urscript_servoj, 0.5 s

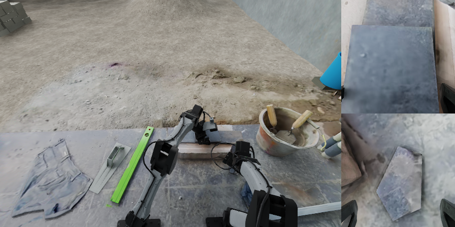R joints -17 77 39 -29 10 25, 262 -312 58, 31 -27 -91, -68 -73 -1, 92. L joints -32 146 136 -58 34 50, 434 -175 94, -4 -64 -77, -100 0 5, 98. Camera -46 44 868, 66 0 -75, -2 -100 -2
servoj([-0.2893, 1.3492, 0.6745, -0.5077, 0.1775, 0.4372]) # right
rq_move(17) # right
servoj([-0.5615, 2.5408, 2.3673, -1.0146, 0.5983, 0.8794]) # left
rq_move(1) # left

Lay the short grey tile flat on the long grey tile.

servoj([-0.2940, 1.3695, 0.6638, -0.4963, 0.1879, 0.4539]) # right
rq_move(20) # right
servoj([-0.4749, 2.0863, 2.0014, -1.1064, 0.4121, 0.6096]) # left
rq_move(0) # left
